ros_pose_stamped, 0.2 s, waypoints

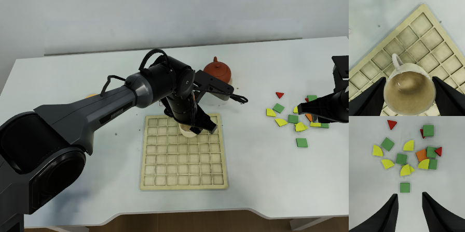R 316 -320 122, 28 -2 -96, -5 -100 0, 31. L 353 -12 63, 10 -12 -99, -66 -75 2, 56. Camera 20 -2 630, 54 4 -84, -3 -100 -7
right_pose: {position: {x: 0.3162, y: -0.3198, z: 0.1219}, orientation: {x: 0.990, y: -0.023, z: 0.142, w: 0.006}}
right_gripper: {position: 0.0314}
left_pose: {position: {x: 0.3527, y: -0.0124, z: 0.0634}, orientation: {x: 0.934, y: -0.348, z: 0.070, w: 0.039}}
left_gripper: {position: 0.0558}

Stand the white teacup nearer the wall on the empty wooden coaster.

right_pose: {position: {x: 0.3162, y: -0.3197, z: 0.1219}, orientation: {x: 0.990, y: -0.023, z: 0.142, w: 0.006}}
left_pose: {position: {x: 0.3848, y: 0.0604, z: 0.0777}, orientation: {x: 0.963, y: -0.254, z: 0.078, w: 0.033}}
left_gripper: {position: 0.0429}
